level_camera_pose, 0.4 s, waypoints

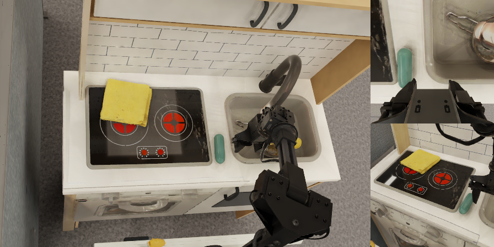R 357 791 304, -1 100 -2, 100 1 10, 45. Camera 914, 24 89 38, 96 -26 0
R589698326499600498600501510045

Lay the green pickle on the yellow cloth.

R578700328500600499600500502046
